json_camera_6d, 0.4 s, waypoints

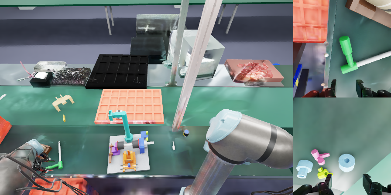R 572 237 1018, 67 33 67, -30 -70 65, 61. L -538 385 886, 53 39 75, -14 -83 54, 41. Camera 974, 0 -68 -73
{"right": {"position": [0.572, 0.237, 1.018], "rotation": [-0.679, 0.632, 0.373, -0.299, -0.702, 0.646], "gripper": 0.061}, "left": {"position": [-0.538, 0.385, 0.886], "rotation": [-0.834, 0.394, 0.388, -0.144, -0.832, 0.536], "gripper": 0.041}}

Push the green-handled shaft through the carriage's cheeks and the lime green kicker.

{"right": {"position": [0.572, 0.237, 1.018], "rotation": [-0.679, 0.633, 0.372, -0.299, -0.702, 0.646], "gripper": 0.060}, "left": {"position": [-0.602, 0.386, 0.884], "rotation": [-0.672, 0.680, 0.295, -0.397, -0.666, 0.631], "gripper": 0.040}}
